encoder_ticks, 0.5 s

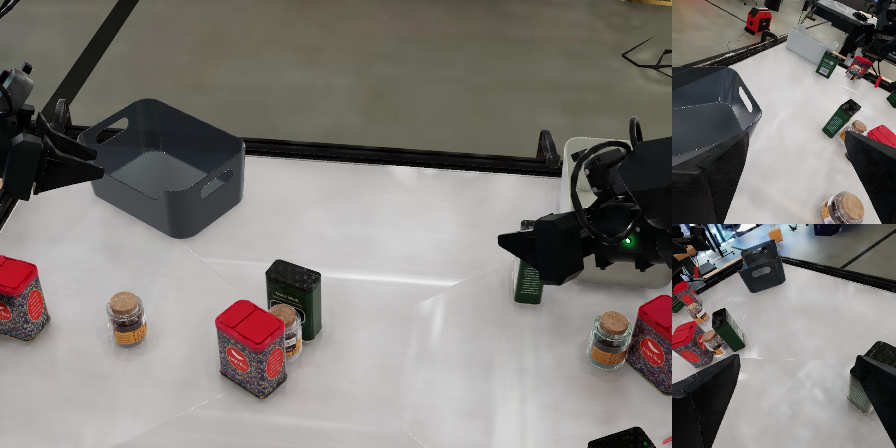R joints 14 30 19 -23 39 41, 55 -229 153, 45 78 -44, 75 -60 -28, 80. L joints 45 19 17 -24 24 -8, 105 256 162, 29 -87 -39, -85 -42 31, 67. Camera -747 -124 817, 76 9 -64, 12 -99 0
2208,2391,2262,1783,2491,2512,80,2558,2263,2237,1773,2321,1958,67

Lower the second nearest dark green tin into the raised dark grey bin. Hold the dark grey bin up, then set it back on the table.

2153,2602,2414,1589,2483,2745,80,2730,2493,2362,1706,2336,2076,61
